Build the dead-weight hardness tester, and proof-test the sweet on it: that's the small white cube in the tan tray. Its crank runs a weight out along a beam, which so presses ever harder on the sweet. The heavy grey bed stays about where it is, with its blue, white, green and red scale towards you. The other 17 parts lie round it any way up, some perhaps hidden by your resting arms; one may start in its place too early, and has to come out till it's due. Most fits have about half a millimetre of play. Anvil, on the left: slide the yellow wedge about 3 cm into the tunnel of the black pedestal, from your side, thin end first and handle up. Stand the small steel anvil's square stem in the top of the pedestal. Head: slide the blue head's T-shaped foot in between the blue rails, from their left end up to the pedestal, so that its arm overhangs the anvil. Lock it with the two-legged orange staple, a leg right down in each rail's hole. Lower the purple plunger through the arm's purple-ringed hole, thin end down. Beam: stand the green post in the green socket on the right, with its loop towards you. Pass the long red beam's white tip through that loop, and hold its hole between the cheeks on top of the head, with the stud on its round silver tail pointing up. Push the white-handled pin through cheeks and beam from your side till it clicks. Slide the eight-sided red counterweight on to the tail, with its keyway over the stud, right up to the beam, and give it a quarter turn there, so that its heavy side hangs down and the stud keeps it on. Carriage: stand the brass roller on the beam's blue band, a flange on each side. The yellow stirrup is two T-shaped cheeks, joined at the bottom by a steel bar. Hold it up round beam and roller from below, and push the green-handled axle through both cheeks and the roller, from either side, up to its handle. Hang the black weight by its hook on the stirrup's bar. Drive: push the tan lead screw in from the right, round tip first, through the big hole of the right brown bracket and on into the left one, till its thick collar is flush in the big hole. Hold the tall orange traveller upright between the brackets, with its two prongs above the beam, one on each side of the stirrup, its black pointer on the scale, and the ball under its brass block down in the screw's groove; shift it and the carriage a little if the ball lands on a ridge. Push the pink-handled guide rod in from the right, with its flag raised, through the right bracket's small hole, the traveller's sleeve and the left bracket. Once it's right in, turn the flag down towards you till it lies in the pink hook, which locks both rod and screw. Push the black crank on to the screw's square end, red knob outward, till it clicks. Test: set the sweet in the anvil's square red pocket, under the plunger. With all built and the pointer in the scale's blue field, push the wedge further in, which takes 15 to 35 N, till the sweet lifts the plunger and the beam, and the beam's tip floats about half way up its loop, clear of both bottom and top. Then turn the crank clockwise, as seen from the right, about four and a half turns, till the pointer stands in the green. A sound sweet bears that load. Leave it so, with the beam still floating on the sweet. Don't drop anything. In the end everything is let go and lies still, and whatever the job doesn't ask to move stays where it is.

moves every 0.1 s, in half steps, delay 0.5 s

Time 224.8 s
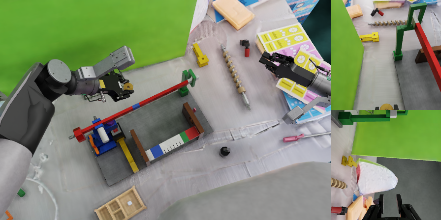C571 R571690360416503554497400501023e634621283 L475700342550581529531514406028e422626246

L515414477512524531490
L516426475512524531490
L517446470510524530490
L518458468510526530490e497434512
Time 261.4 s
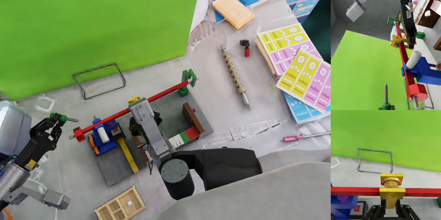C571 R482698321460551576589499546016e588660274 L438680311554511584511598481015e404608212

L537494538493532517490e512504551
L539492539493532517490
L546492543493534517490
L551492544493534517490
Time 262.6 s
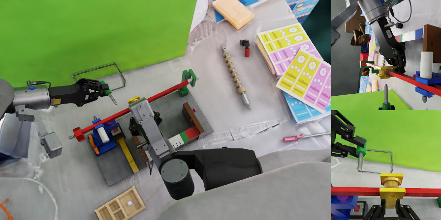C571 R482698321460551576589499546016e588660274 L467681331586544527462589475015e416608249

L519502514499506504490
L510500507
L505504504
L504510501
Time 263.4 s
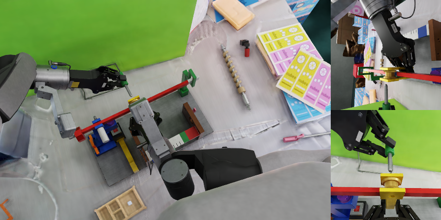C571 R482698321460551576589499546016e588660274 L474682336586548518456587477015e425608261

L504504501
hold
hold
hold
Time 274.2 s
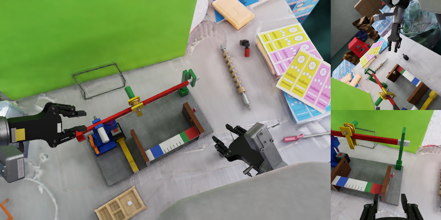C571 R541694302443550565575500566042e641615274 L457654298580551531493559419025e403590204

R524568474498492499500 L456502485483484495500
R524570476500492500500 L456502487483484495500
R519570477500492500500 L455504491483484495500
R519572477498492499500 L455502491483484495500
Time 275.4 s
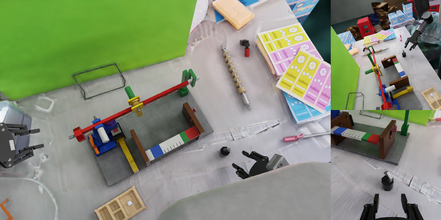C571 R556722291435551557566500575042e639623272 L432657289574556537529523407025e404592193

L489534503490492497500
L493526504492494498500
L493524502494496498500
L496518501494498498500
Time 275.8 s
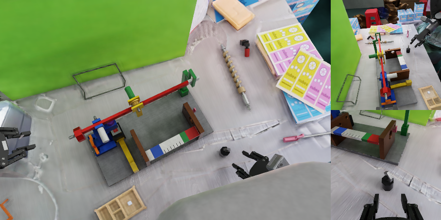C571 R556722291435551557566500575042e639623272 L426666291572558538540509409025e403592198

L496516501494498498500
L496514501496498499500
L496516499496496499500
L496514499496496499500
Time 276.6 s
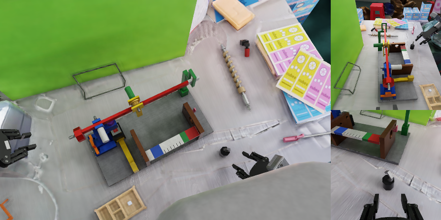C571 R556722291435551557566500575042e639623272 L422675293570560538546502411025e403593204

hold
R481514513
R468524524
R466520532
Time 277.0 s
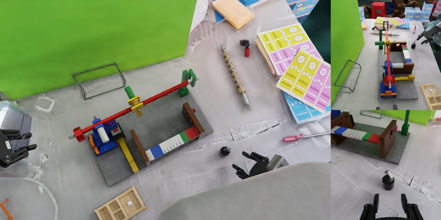C571 R556722291435551557566500575042e639624272 L422676293570560538547500412025e403593205

R473516527
R478514525504500499500
R483512522
R487510517
R492508514
R492506514
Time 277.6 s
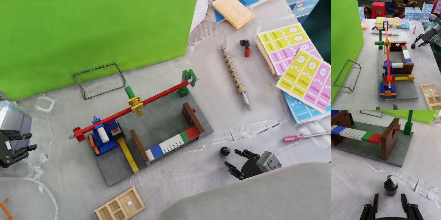C571 R550727294435551556566501575042e636628273 L422676293570560538547500412025e403593205

R492508514
R492508514
R492508514
R496504513
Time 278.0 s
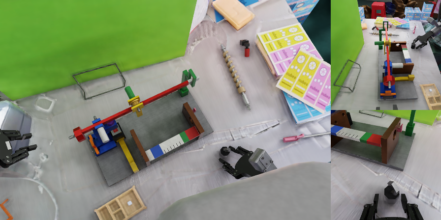C571 R547729297435551556565500576042e634631273 L422676293570560538547500412025e403593205

R499500510500500500460
R502500507500500500460
R502500507501502498473
R502500507501502498474
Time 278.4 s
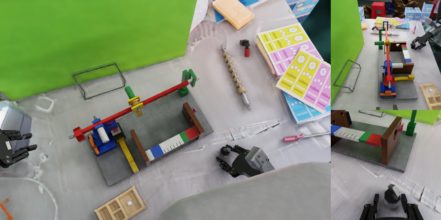C571 R545730298435551557565500576042e633632273 L422676293570560538547500412025e403593205

R502500507500500500474
R502500507
R504500507
R504500507
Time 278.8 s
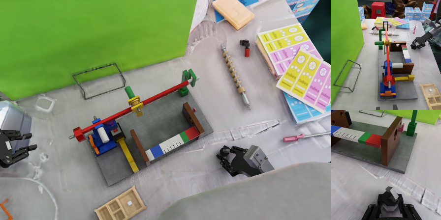C571 R545730299435551556565500576028e633632274 L422676293570560538547500412025e403593205

R504500507
R502500507
R501500504
hold
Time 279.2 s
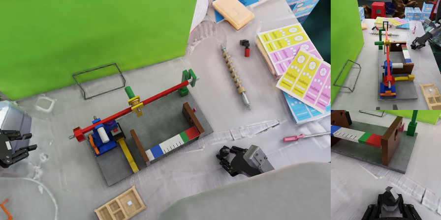C571 R545730298434551556565501576028e633632274 L422676293570560538547500412025e403593205

hold
hold
R499476502
R499454502
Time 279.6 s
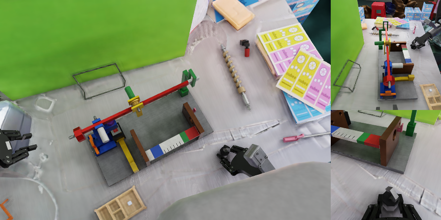C571 R545730299435551556565500576028e633631274 L422676293570560538547500412025e403593205

R493428502
R489416503502498501490
R482402505501494502490
R477392508501492502490
R464402516501492502490
R450414521501492502490
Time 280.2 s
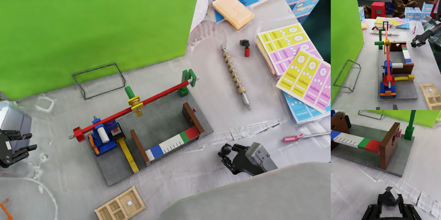C571 R545723299435552556565500576028e636626274 L422676293570560538547500412025e403593205

R437442523501494502490
R430464525501494502490
R429474521501494504490
R427478522501494504490
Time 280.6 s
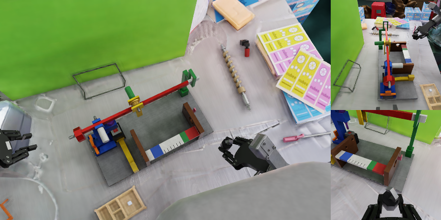C571 R541704300433552553562500579028e641616275 L422676293570560538547500412025e403593205

R425488521501494502490
R424488525501494502490
R449492516
R449492516501496504490
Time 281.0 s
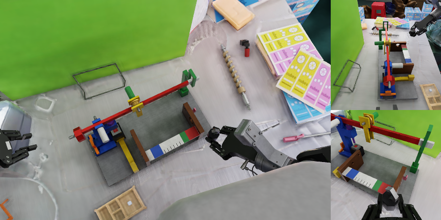C571 R529696305431552550558500581028e639616278 L422676293570560538547500412025e403593205

R438502519499494502490
R424498525501494502490
R449494516
R452502515501496502490
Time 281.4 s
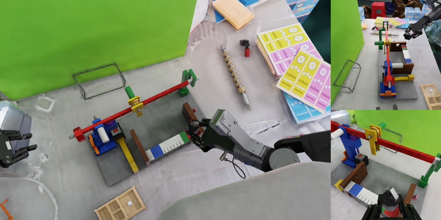C571 R516695309429551548556500583028e634623282 L422676293570560538547500412025e403593205

R442516518500494500490
R433512522501494502490
R444526519
R461540513499496502490
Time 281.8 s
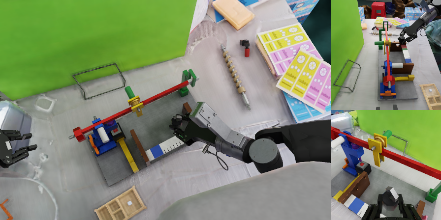C571 R505696313427551546553500585028e627630285 L422676293570560538547500412025e403593205

R471542508
R479526506502496501490
R481512509
R481506515
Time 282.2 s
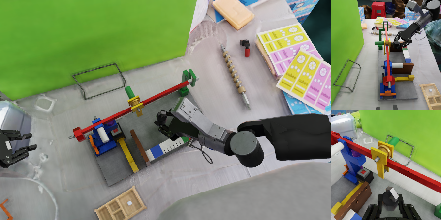C571 R495701317425551543550500586028e619635288 L422676293570560538547500412025e403593205

R478502517
R485498510
R488498507
R489498507
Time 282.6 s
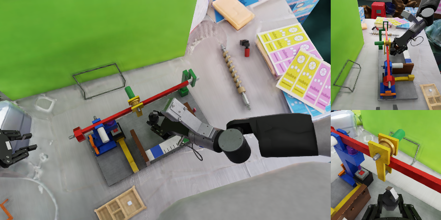C571 R491707319425551542548500588028e614639289 L422676293570560538547500412025e403593205

R486498511
R486498511
R487496509
R489496507
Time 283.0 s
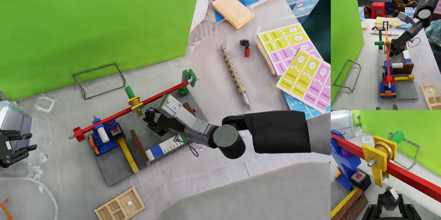C571 R488708321424551542548500588028e611640290 L422676293570560538547500412025e403593205

R491496503
R494498500
R496496499
R496496499
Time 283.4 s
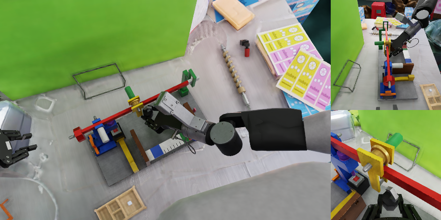C571 R487708323424551542548500588028e610641291 L422676293570560538547500412025e403593205

R496496499
R496496499
R496496499
R496496499
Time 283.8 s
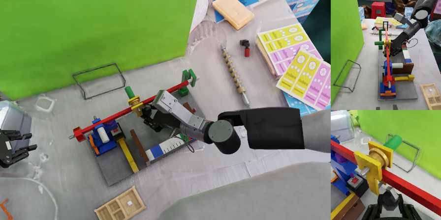C571 R486708324424550542548500588028e609641291 L422676293570560538547500412025e403593205

R496498499
R497498497
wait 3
R491500495
R482502490
R479502487
R483504489
R488504490
R492508493
R493512494
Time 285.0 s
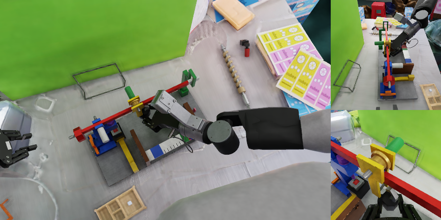C571 R484708323424550542548500588028e608642291 L422676293570560538547500412025e403593205

R497516495
R501518496
R501514496
R501508496
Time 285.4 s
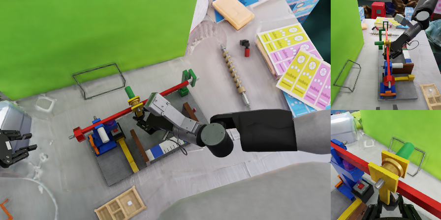C571 R481708322424550542548500588028e606643291 L422676293570560538547500412025e403593205

R501504498
R501504498
R501504498
R501504498
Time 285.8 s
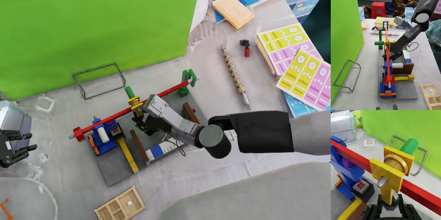C571 R480710322424550542548500588028e604644291 L422676293570560538547500412025e403593205

R501504498
R501504496
R501502496
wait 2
R500500500498500499514
R500500500498500499511
R502500501500500500509
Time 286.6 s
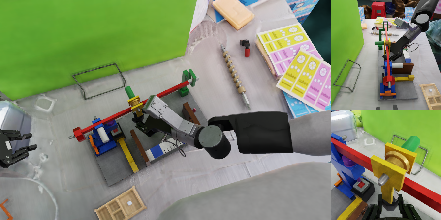C571 R480710321424550541548500588028e604644291 L422676293570560538547500412025e403593205

R502500501
hold
hold
R504502501
R504502501
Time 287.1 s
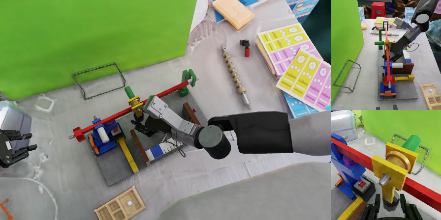C571 R480710321424550541548501588038e605644291 L422676293570560538547500412025e403593205

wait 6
R522486488
R542472477
R555468470
R557468469
R564482488497508497491
R572494505495514496491
R570498510495516496494
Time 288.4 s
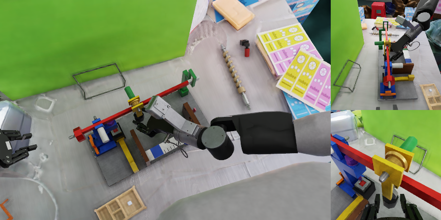C571 R484707319424550541548500588038e609642290 L422676293570560538547500412025e403593205

R571496513495516496500
R571496513495516496500
R574496518495518496500
R545498509496510499500
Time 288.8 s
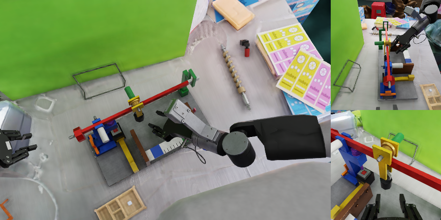C571 R497703317427552544552501585031e619636288 L422676293570560538547500412025e403593205

R545498509497510497500
R559496513497514497500
R572496517497518497500
R547500510497510497500
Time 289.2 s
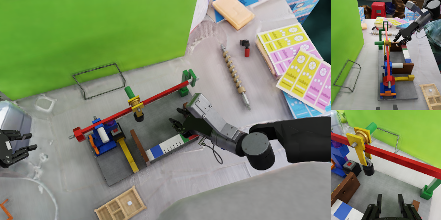C571 R512702320434556551562502578030e627630285 L422676293570560538547500412025e403593205

R546500507497510497500
R561498514494514498500
R575502516495518496500
R547500512499510498500
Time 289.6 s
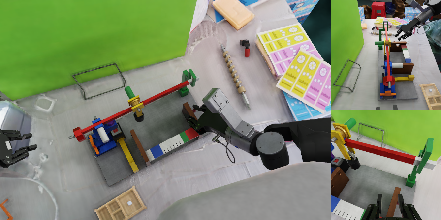C571 R523701323440558556569503572030e633624283 L422676293570560538547500412025e403593205

R544502507497510497500
R559502513495516496500
R572504517495518496500
R547502512499510498500
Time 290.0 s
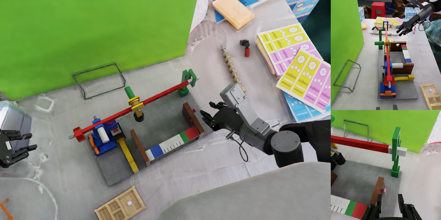C571 R535701325447561559576503565030e637618280 L422676293570560538547500412025e403593205

R547504510499510498500
R561506512497514497500
R573510515495516496500
R545506509497510497500
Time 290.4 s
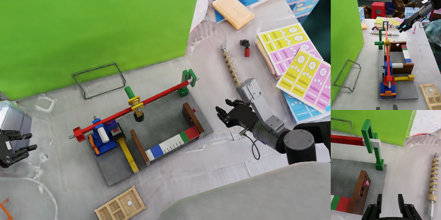C571 R546702328454564562582504557030e640613278 L422676293570560538547500412025e403593205

R541522510497512495500
R547536512495516496500
R547540510495516496500
R532540505497514497500
